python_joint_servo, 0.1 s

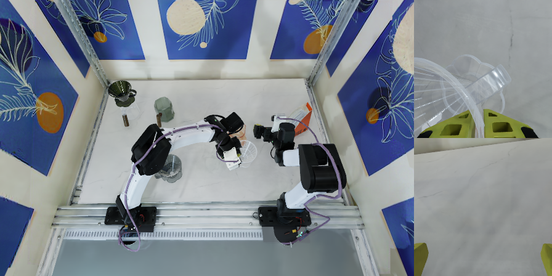R joints 1 88 22 41 -7 6, 386 -280 82, 89 14 -43, 8 -99 -14, 93. L joints -55 122 96 -44 18 109, 240 -123 69, -7 -44 -90, -26 88 -41, 5. Camera -207 -15 950, 52 2 -85, 0 -100 -2
right.servo_j([0.014, 1.542, 0.388, 0.711, -0.125, 0.106])
right.gripper.move(0.093)
left.servo_j([-0.953, 2.125, 1.672, -0.764, 0.311, 1.898])
left.gripper.move(0.005)

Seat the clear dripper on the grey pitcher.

right.servo_j([0.013, 1.543, 0.388, 0.697, -0.125, 0.106])
left.servo_j([-0.972, 1.961, 1.620, -0.844, 0.249, 1.780])
left.gripper.move(0.000)
